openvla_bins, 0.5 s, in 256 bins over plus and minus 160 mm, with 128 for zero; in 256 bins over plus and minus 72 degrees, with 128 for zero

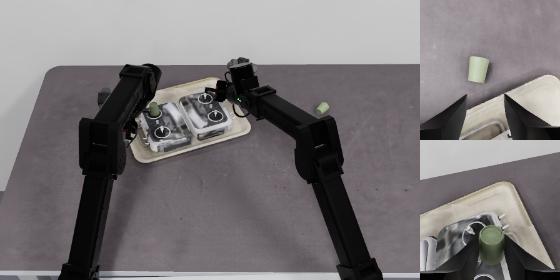R 42 -146 1334, -33 -19 92, 93 11 36, 26. L -260 -50 1289, -48 40 78, -2 -90 44, 41. Camera 979, 0 -68 -73

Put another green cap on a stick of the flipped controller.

90 114 134 149 134 106 43 122 134 128 124 119 143 115
